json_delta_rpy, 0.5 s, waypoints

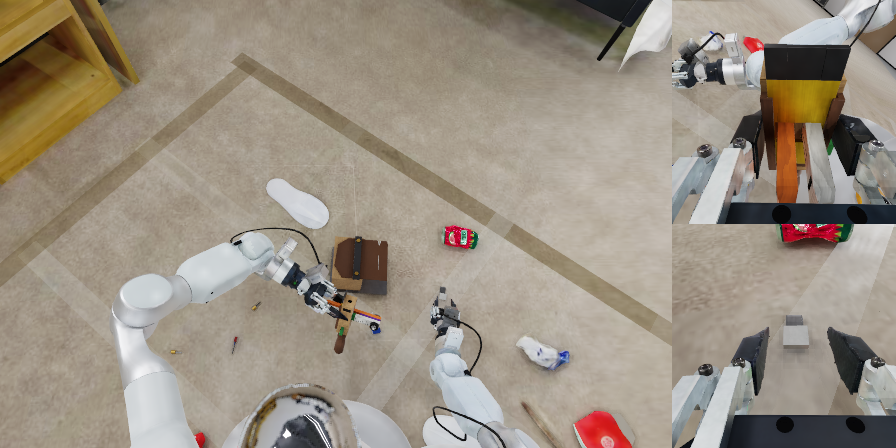R 495 -427 45, 85 -18 -50, -20 -98 0, 45. L 378 -84 343, -50 -83 -27, -79 31 52, 44. Camera 80 -30 1531, 43 -2 -90, -1 -100 2

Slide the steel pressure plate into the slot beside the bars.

{"right": {"position": {"x": 11.8, "y": -3.1, "z": -29.6}, "rotation": {"roll": -0.3, "pitch": 0.8, "yaw": -0.5}, "grip": 0.01}, "left": {"position": {"x": -0.1, "y": 0.0, "z": -0.1}, "rotation": {"roll": 0.0, "pitch": 0.0, "yaw": 0.1}, "grip": 0.00}}
